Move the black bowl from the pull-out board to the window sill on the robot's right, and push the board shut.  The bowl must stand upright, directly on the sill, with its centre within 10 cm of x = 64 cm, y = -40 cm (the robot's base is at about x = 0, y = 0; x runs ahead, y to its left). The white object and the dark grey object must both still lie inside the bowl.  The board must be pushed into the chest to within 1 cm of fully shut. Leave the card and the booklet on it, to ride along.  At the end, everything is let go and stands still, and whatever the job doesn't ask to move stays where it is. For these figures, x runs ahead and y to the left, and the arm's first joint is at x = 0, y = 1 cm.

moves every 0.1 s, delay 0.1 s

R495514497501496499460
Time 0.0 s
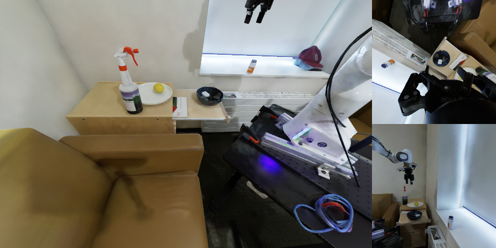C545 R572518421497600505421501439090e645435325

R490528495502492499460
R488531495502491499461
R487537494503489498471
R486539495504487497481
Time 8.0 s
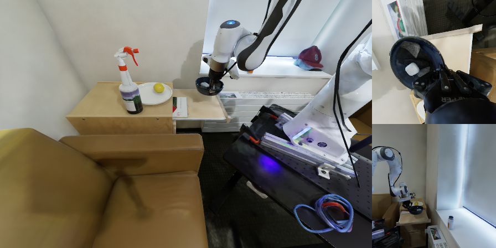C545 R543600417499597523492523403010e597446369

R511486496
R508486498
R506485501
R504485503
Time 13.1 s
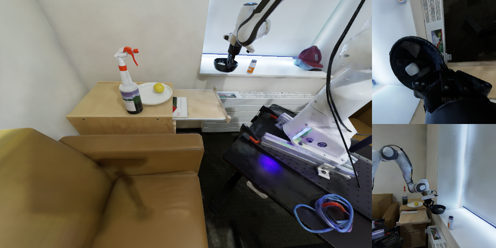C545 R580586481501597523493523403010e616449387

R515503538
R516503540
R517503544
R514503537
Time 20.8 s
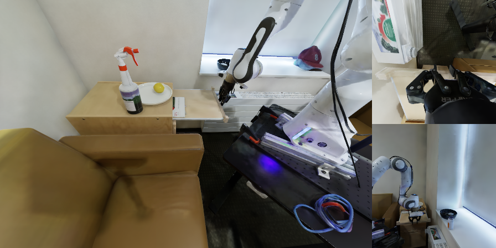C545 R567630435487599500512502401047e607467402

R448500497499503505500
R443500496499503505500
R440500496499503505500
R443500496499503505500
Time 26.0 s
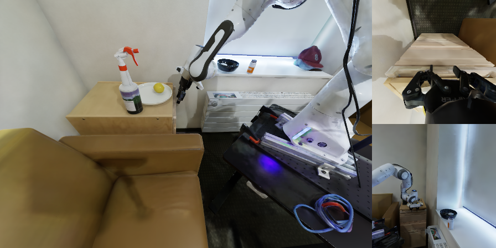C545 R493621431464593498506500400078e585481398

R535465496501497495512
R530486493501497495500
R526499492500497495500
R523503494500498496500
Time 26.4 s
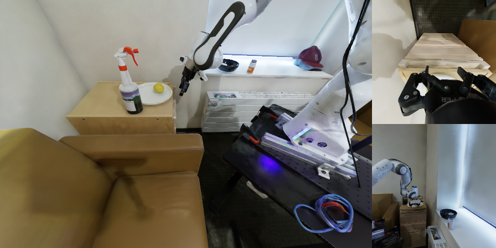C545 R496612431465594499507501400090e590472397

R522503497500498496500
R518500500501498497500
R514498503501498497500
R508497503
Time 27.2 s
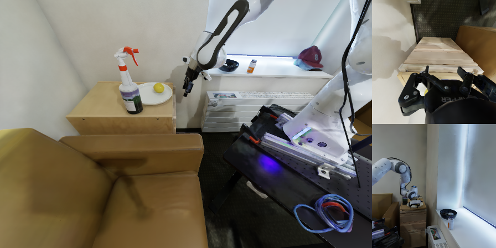C545 R502612430468595498509501400090e591470396

R498503500
R497502500
R497502500
R498502500
R498502501
R498502502
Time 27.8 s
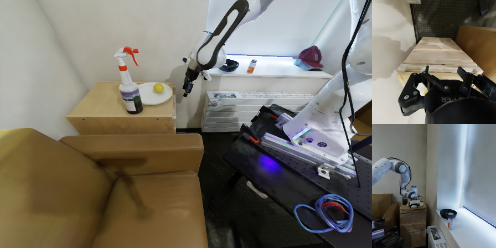C545 R502612430469595498509501400090e591470395

R498502502
R498501502
R497501501
R497501501
R497501501
R498502501
R499502500
hold
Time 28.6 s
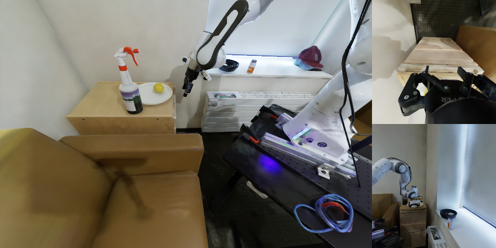C545 R502612430468595498509501400090e591470396

hold
hold
hold
hold
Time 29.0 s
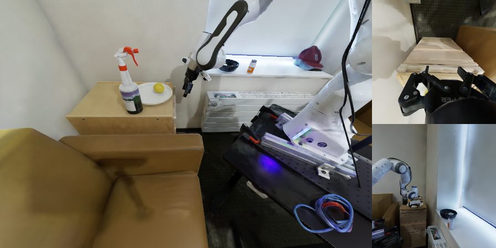C545 R501612430468595498509501400090e591470396

hold
hold
hold
hold
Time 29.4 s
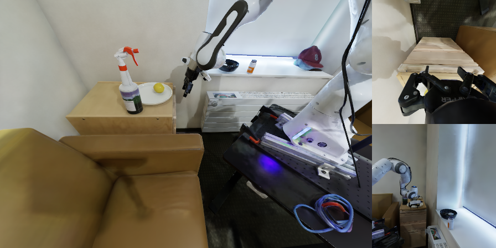C545 R501612430468595498509501400090e591470396

done
